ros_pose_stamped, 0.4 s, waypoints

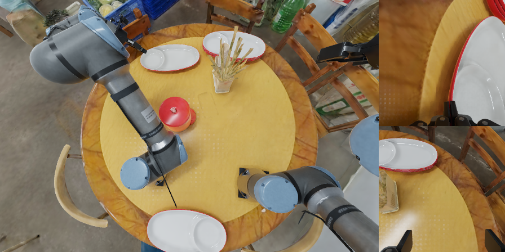R 377 -306 411, 46 0 -89, 1 -100 1, 87. L 675 419 33, -3 -73 -68, -53 -56 64, 4. Camera 74 25 767, 22 9 -97, 13 -99 -6
right_pose: {position: {x: 0.3774, y: -0.3060, z: 0.4108}, orientation: {x: 0.971, y: 0.005, z: 0.238, w: 0.003}}
right_gripper: {position: 0.0870}
left_pose: {position: {x: 0.6748, y: 0.4187, z: 0.0332}, orientation: {x: 0.879, y: -0.257, z: 0.095, w: 0.390}}
left_gripper: {position: 0.0042}

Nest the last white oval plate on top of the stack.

right_gripper: {position: 0.0876}
left_pose: {position: {x: 0.6824, y: 0.3957, z: 0.0844}, orientation: {x: 0.870, y: -0.287, z: 0.077, w: 0.393}}
left_gripper: {position: 0.0000}
